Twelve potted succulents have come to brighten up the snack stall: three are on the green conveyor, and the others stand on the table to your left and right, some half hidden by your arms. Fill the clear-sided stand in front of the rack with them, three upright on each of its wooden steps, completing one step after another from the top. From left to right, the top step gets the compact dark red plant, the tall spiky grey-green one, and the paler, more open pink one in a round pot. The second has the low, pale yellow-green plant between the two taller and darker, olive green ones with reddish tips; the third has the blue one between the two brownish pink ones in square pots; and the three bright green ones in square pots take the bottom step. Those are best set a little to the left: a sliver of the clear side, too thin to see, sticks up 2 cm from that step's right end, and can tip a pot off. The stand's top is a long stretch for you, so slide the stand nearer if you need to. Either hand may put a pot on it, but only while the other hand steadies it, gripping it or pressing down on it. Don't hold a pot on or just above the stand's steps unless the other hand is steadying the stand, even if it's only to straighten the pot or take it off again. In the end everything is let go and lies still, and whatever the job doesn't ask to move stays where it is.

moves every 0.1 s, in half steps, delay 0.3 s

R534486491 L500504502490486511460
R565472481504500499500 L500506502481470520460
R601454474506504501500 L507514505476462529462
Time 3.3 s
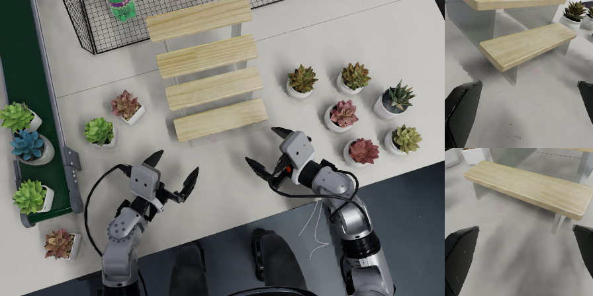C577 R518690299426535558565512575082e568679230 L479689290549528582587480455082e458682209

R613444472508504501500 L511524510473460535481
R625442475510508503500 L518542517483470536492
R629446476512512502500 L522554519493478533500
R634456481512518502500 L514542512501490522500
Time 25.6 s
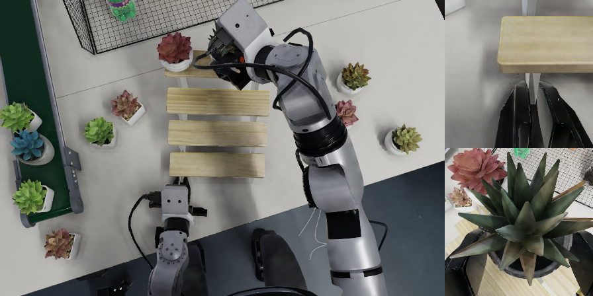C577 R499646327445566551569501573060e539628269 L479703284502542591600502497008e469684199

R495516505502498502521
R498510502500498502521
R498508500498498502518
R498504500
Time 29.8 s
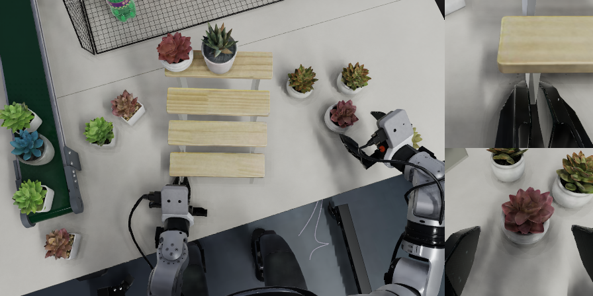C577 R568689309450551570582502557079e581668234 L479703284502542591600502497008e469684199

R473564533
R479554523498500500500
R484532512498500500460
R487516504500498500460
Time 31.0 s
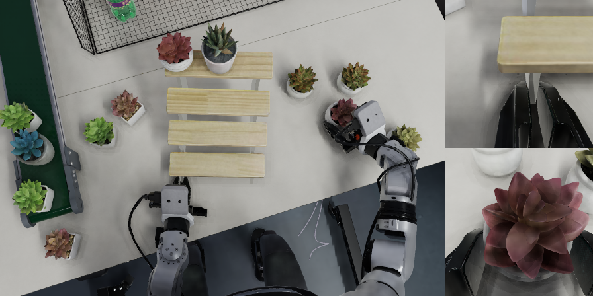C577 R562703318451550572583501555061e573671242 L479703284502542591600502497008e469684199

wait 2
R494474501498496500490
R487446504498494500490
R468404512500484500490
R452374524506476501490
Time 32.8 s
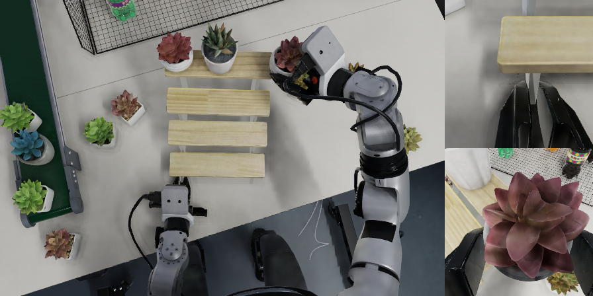C577 R524654326435551556567503574061e563649265 L479703284502542591600502497008e469684199

R503488507
R501486504
R499484504
R499484504
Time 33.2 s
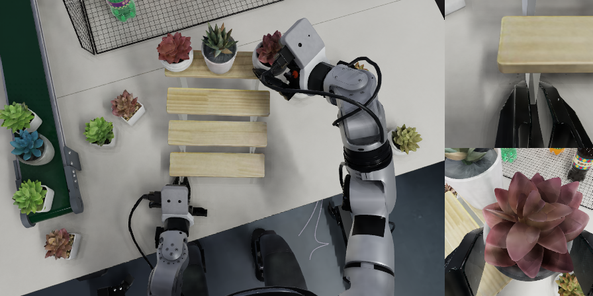C577 R518653327436553556568504573061e558646268 L479703284502542591600502497008e469684199

R499486504
R500490502
R502494502
R502496502
R500496502
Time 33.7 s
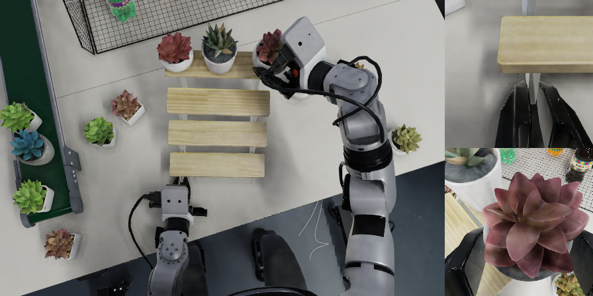C577 R518651328437552557568503573061e557646268 L479703284502542591600502497008e469684199

hold
hold
hold
hold
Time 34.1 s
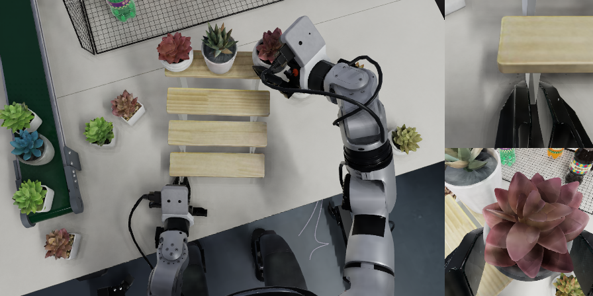C577 R518651328436551558568502573061e557645268 L479703284502542591600502497008e469684199

R491512505
R482522512
R478532515
R482540514
R489536509
R493530505
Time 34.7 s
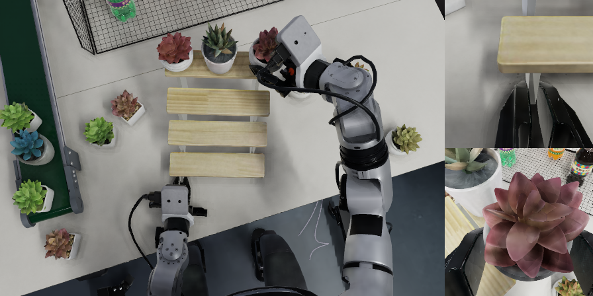C577 R516653329436551558568502573061e556647268 L479703284502542591600502497008e469684199

R498518502500500500521
R498510500500500500521
R498506498500500500518
R496506497
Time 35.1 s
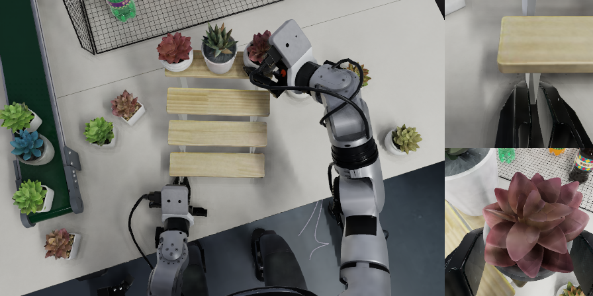C577 R515658331436551558568502573062e555649268 L479703284502542591600502497008e469684199

R496506497
R496508497
R498506498
R521502477
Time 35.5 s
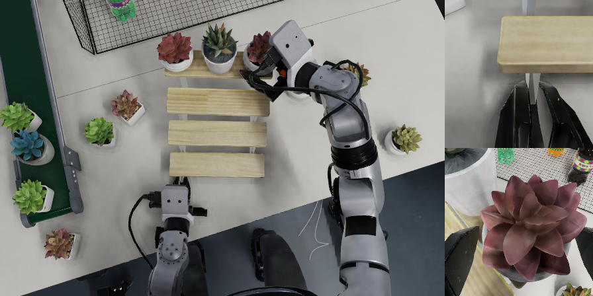C577 R515658331436550559569502573080e555650267 L479703284502542591600502497008e469684199

R545498456
R568498447496496497500
R573496452496492497500
R594516477496494499500
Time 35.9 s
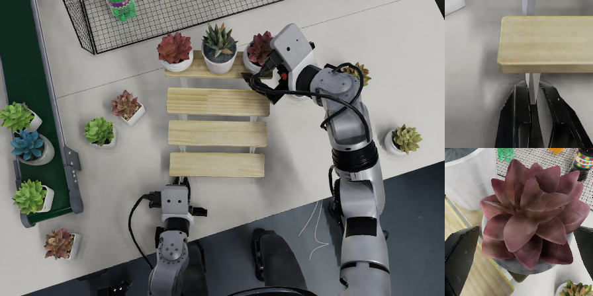C577 R517659329437551559569501572080e557651266 L479703284502542591600502497008e469684199

R609536499496498501500
R622552519510524512500
R627560528523546521500
R621562527529570522500
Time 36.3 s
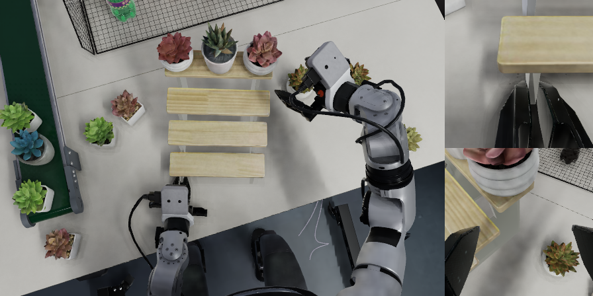C577 R533661323438554557568501573080e568654260 L479703284502542591600502497008e469684199

R617550531532584517500
R604552525519592507500
R600558520508594497500
R577552511497580493500
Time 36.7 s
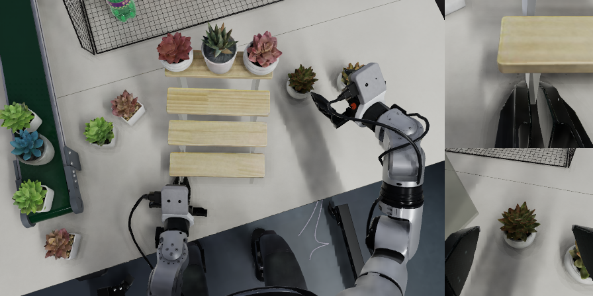C577 R555678327457542580589504545080e570667250 L479703284502542591600502497008e469684199

R562552503491568495500
R538530499493540495500
R519516497494516497500
R508504497
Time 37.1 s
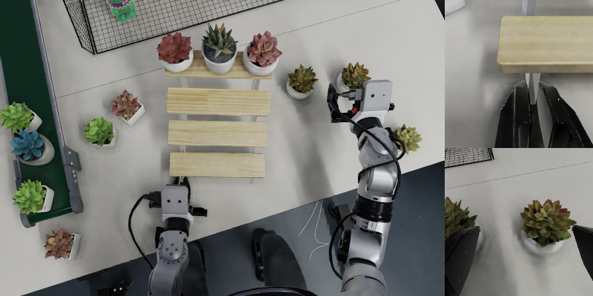C577 R567686330497540592600503502080e562675246 L479703284502542591600502497008e469684199

hold
hold
hold
R496504499
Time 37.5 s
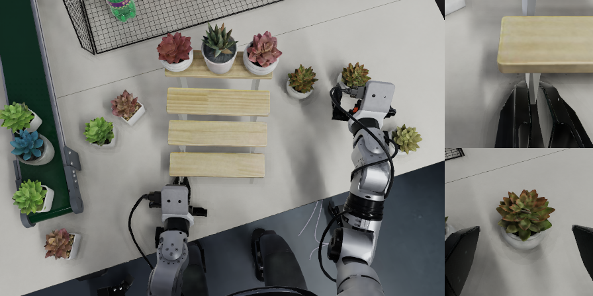C577 R571689330509542590599502489080e559676246 L479703284502542591600502497008e469684199

R496504499
hold
hold
hold
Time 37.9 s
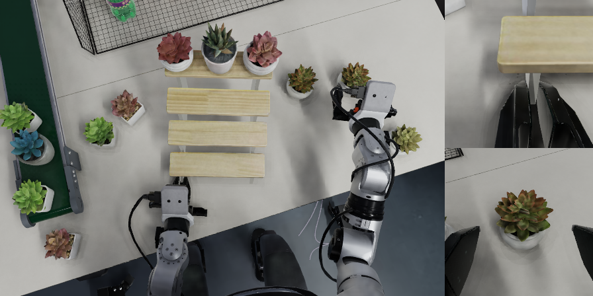C577 R571689330509542590599502489080e559676246 L479703284502542591600502497008e469684199

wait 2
R502520516500504500500
R505538533500508500500
R506552543502508498500
R506554543502506498500
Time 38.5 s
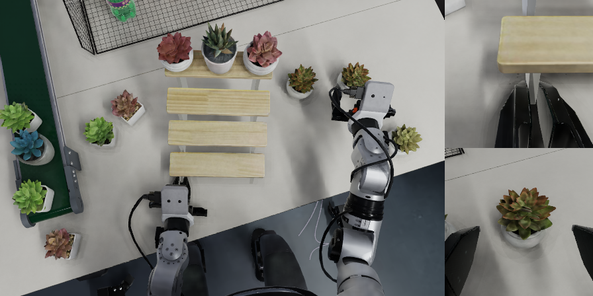C577 R571690330509543590599502489080e559676247 L479703284502542591600502497008e469684199

R505548537
R503542533
R505528523
R502520514
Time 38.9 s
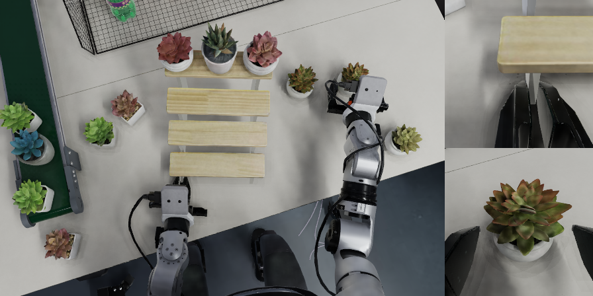C577 R572698336512543590599502485080e558673251 L479703284502542591600502497008e469684199

R501510506500500500460
R499500506502500500460
R499494506502500500460
R499492506502500498460
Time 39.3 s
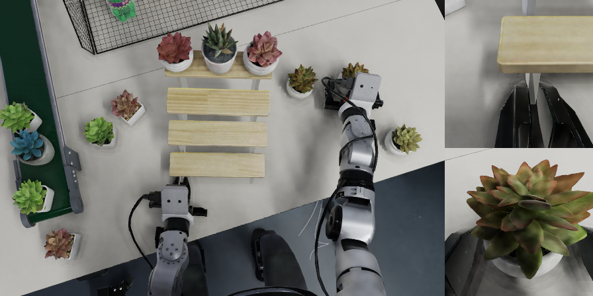C577 R572704340513543589599501485074e557669256 L479703284502542591600502497008e469684199

R497492504502500498460
R497492504502500500460
R497492504
R497494504
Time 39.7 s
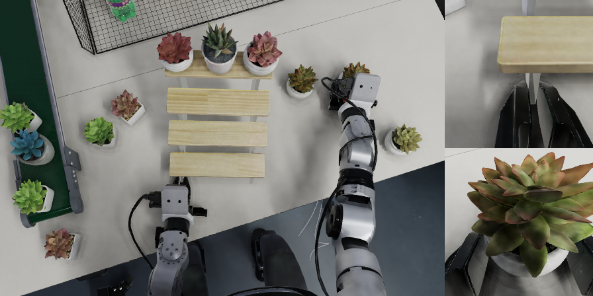C577 R572704340513543589599501485058e557668256 L479703284502542591600502497008e469684199

R497494504
R498496502
hold
hold
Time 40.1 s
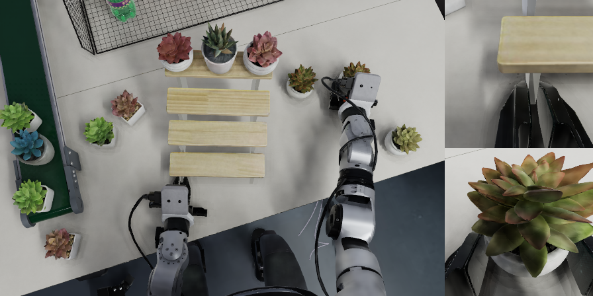C577 R572704340513543589599501485058e557668256 L479703284502542591600502497008e469684199

hold
hold
R497482495
R491460493500498500490
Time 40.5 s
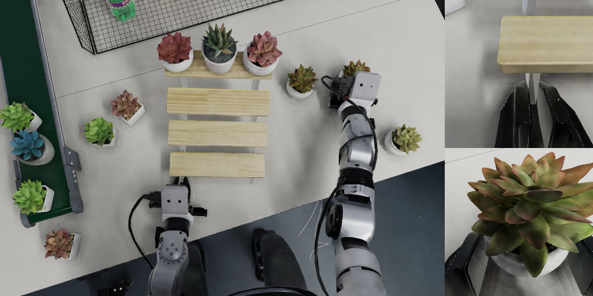C577 R572703340513542590599501485058e557669256 L479703284502542591600502497008e469684199

R471424480500490500490
R452398469502482500490
R424388451502466500490
R407388440502456500490
R393402428500440500490
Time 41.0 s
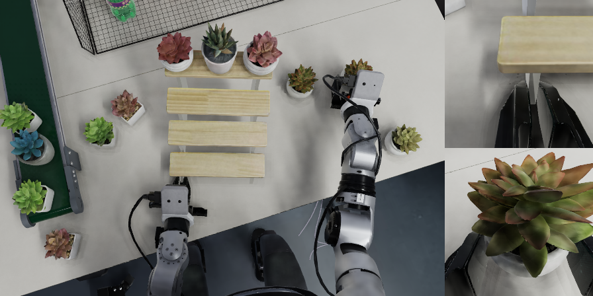C577 R570694337510543590599501488058e558672252 L479703284502542591600502497008e469684199

R386414421498428500490
R383430415498416500490
R377442412496410501490
R373452415496412501490
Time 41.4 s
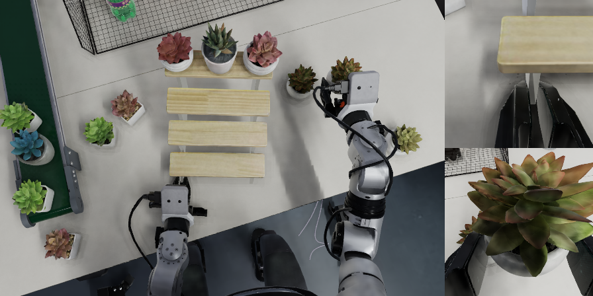C577 R555676328486541590599501515058e561673249 L479703284502542591600502497008e469684199

R368458421496416501490
R359468438496430501490
R359478452496446501490
R354494473494468501490
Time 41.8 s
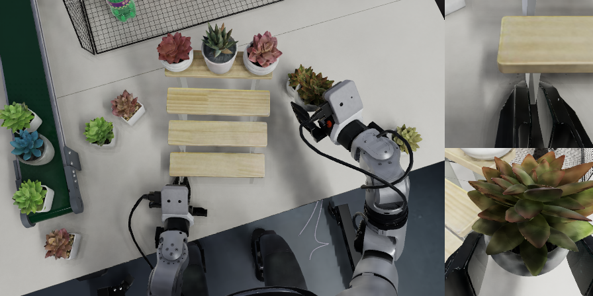C577 R534664314443541572578500562058e568668251 L479703284502542591600502497008e469684199

R356508488494484501490
R364520507494500499490
R374524521496512497490
R399524526497516495490
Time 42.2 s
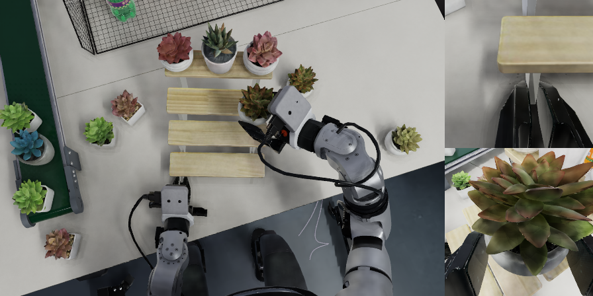C577 R503659305421539548553502585058e558664258 L479703284502542591600502497008e469684199

R420520525499516496490
R462514523499514496490
R486510514498508498490
R501504508
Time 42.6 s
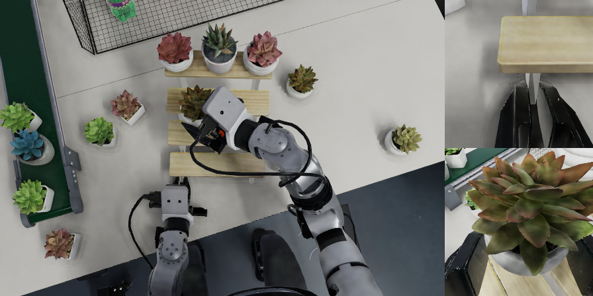C577 R483662308425541551557502582058e542664261 L479703284502542591600502497008e469684199

hold
hold
hold
hold
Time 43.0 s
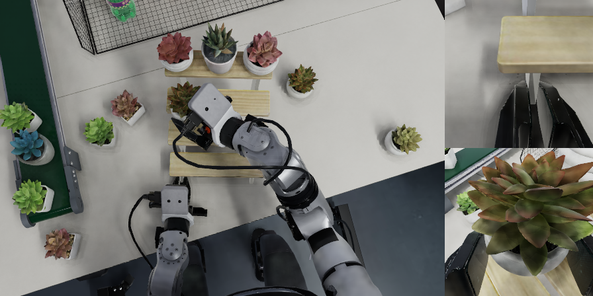C577 R482663309427542554560502580058e538664260 L479703284502542591600502497008e469684199

hold
hold
hold
hold
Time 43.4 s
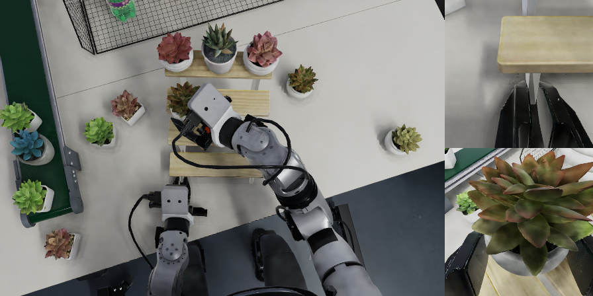C577 R481663309427543554560502580058e538664261 L479703284502542591600502497008e469684199

R492504515
R482510528
R475520533
R473530531
R481530522
R488528514
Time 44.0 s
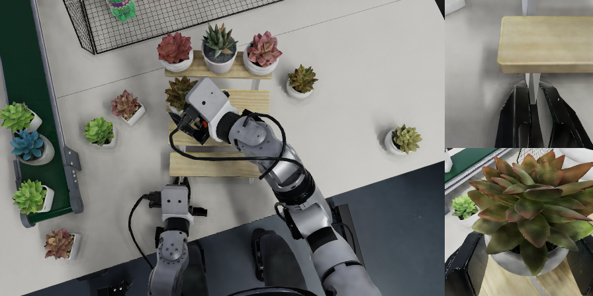C577 R479664313427542554561502579058e537663261 L479703284502542591600502497008e469684199

R493516505502498500514
R496508499502498500512
R498504498500498500510
R500506498
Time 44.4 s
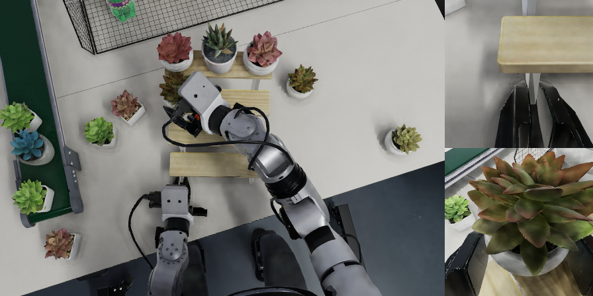C577 R477668316427542554561502579058e536662261 L479703284502542591600502497008e469684199

R500506500
R500504500
R525500481
R547496464
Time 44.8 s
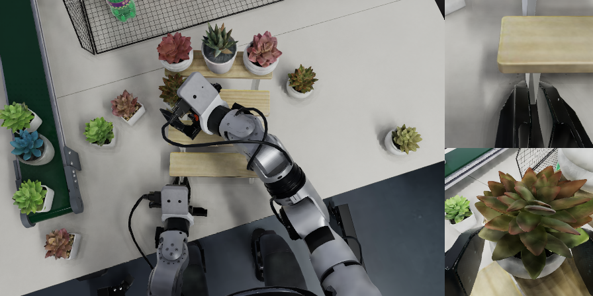C577 R476669316426541554560502580068e536663261 L479703284502542591600502497008e469684199

R576486448502498502513
R587476440503496505513
R608468438507494509508
R618466438507492511500
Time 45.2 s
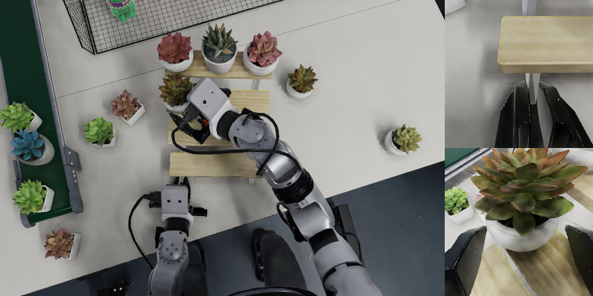C577 R484669312427542555561502579073e542666259 L479703284502542591600502497008e469684199

R627466443508492513500
R627466445508492515500
R632474454508498513500
R635478460508504513500
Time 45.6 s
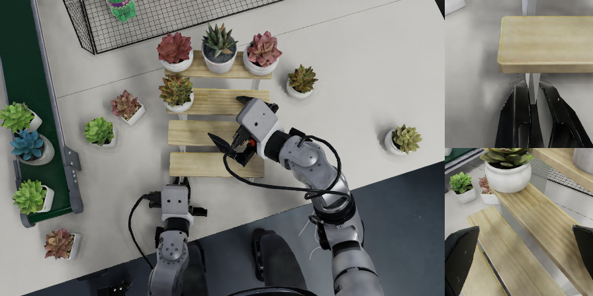C577 R502665304425538555559501580081e555671253 L479703284502542591600502497008e469684199

R639490471505514507500
R643498478503522505500
R643512488500532498500
R646524494499538496500
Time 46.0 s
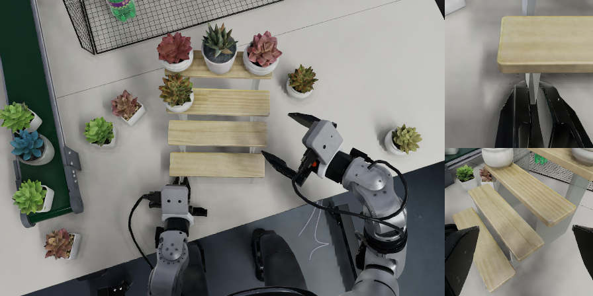C577 R529664295424532557561503579081e573673239 L479703284502542591600502497008e469684199

R650534499497548493500
R654544499497554495500
R652550499496560497500
R650554497498564498500
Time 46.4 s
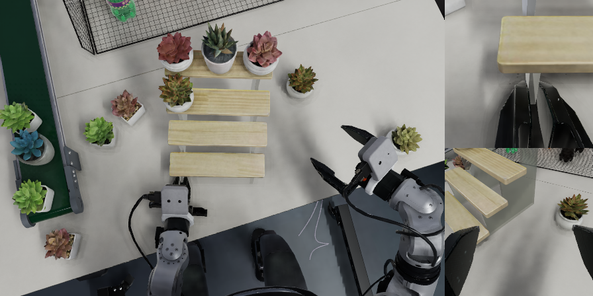C577 R552668293437534570575503566081e579672224 L479703284502542591600502497008e469684199

R648558493501568496500
R647562488501570496500
R627556488500564498500
R609550487500556498500
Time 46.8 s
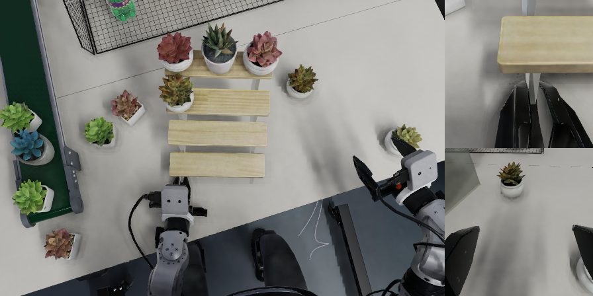C577 R573676293462535586592504540081e577674216 L479703284502542591600502497008e469684199

R568530487498534498500
R538514489499516496500
R518504490499506496500
R513502492
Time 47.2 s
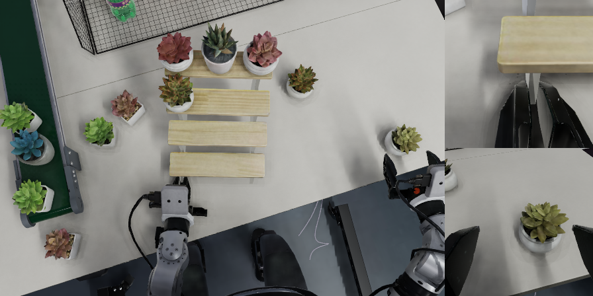C577 R593686292496534594600504503081e571678213 L479703284502542591600502497008e469684199

R511504491
R509504491
R507504493
R505502495
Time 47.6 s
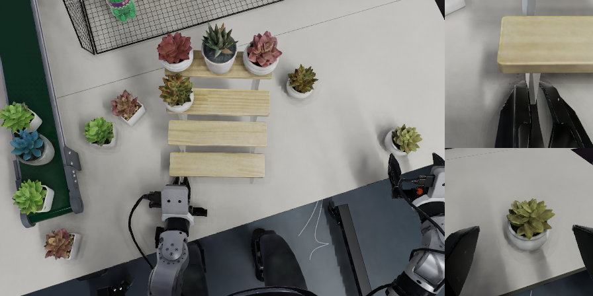C577 R594686292497533594600503502081e570678213 L479703284502542591600502497008e469684199

R503500496
hold
hold
hold
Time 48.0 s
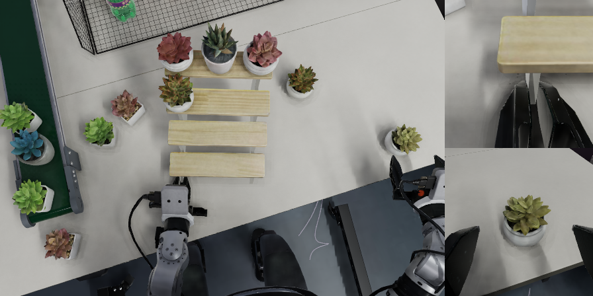C577 R595687291499534594600502501081e571678213 L479703284502542591600502497008e469684199

hold
R501524522
R500550544498502500500
R497572562
R495580566
R494572556
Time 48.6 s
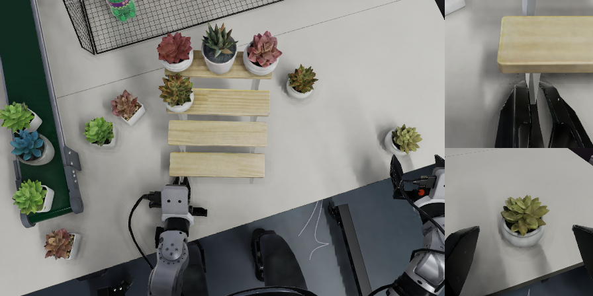C577 R596688293499534594600502500081e570678214 L479703284502542591600502497008e469684199

R494558544
R495532523498500500460
R494514511500498500460
R493504505500498500460
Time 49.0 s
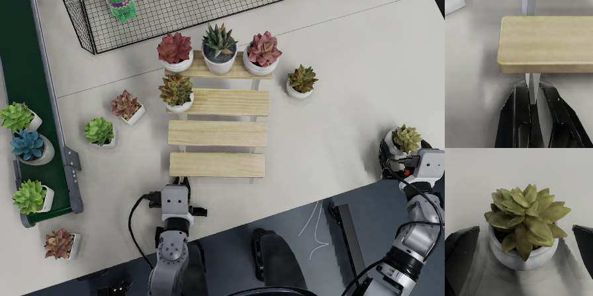C577 R596700304500535594600503499081e569680223 L479703284502542591600502497008e469684199

R493502505500498500460
R493502505500498500460
R493502505500498500460
R493502505
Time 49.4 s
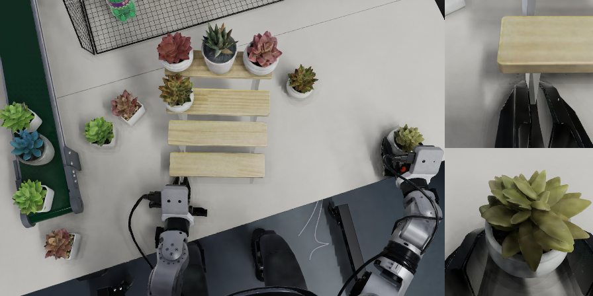C577 R596703305501535594600502498060e569679225 L479703284502542591600502497008e469684199

R493502503
R496502501
hold
hold
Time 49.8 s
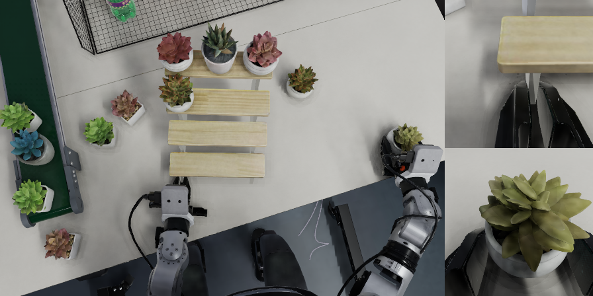C577 R596703306501535594600502499060e569679226 L479703284502542591600502497008e469684199

R484470500500492502490
R470440500500482500490
R433408503502460500490
R404388509506444499490
R376394507504438501490
R367406501502440502490
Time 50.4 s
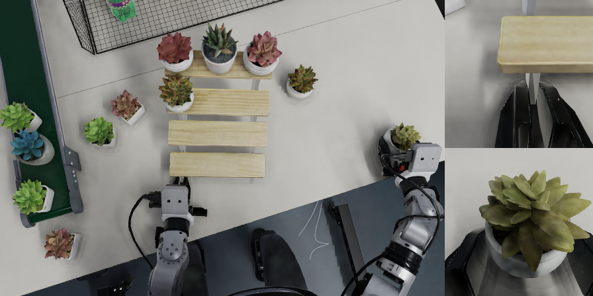C577 R592698305494537593600502506060e570679225 L479703284502542591600502497008e469684199

R361412499502444502490
R363412499504448503490
R361420497502452502490
R361428497502456502490
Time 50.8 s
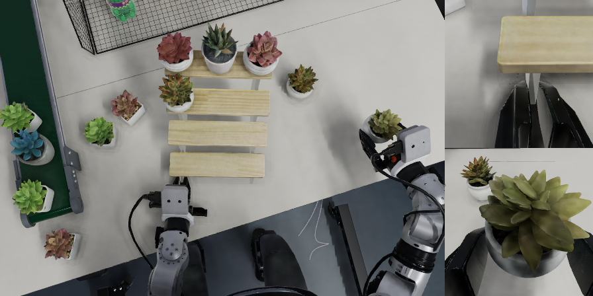C577 R572681307462536585592502540060e575675228 L479703284502542591600502497008e469684199

R357444496500462502490
R355454498498470502490
R352472501498478500490
R350484501498484500490
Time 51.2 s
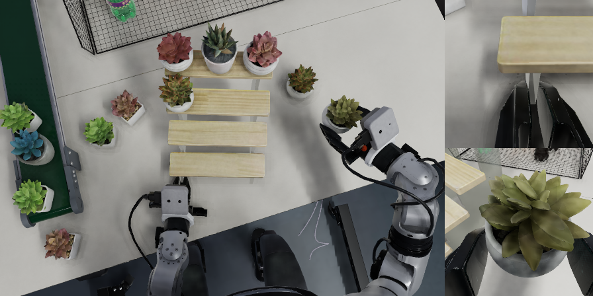C577 R544666307437534570574502567060e574671239 L479703284502542591600502497008e469684199

R356498504498492500490
R361504509
R387508510501504496490
R410510511501506496490
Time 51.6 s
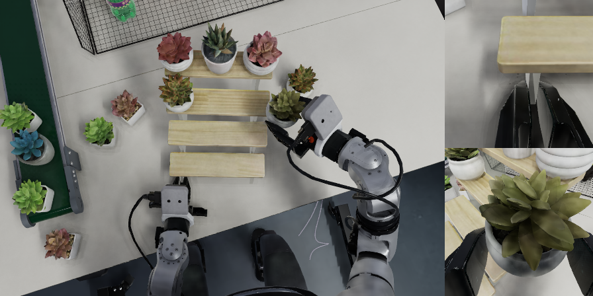C577 R520662307429534561566504575060e565671250 L479703284502542591600502497008e469684199

R454504510503506496490
R481498507
R497490508506504501490
R497488506
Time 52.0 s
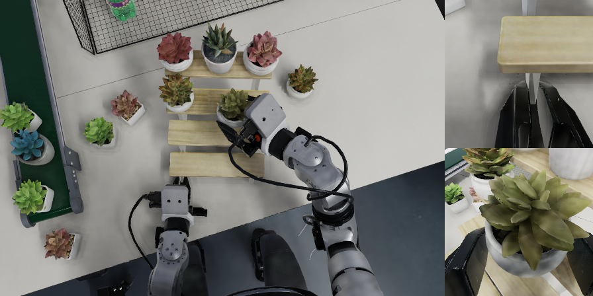C577 R501664308429536561566504575060e550672255 L479703284502542591600502497008e469684199

R495486505
R495486503
R495488503
R498492502
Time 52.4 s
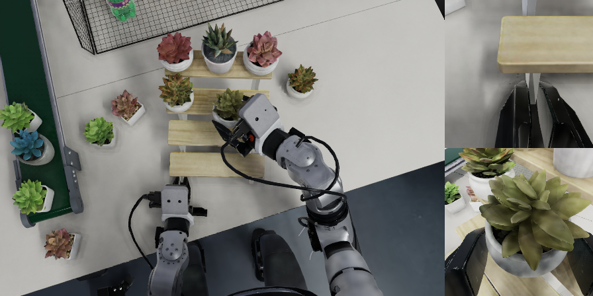C577 R500665308431537562568503573060e549672255 L479703284502542591600502497008e469684199

R498496502
hold
hold
hold
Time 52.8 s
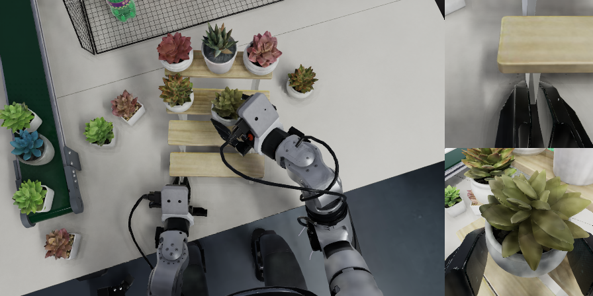C577 R500664309431535563568502574060e548672255 L479703284502542591600502497008e469684199

hold
R492504515
R482510528
R477520535
R477526535
R484526526
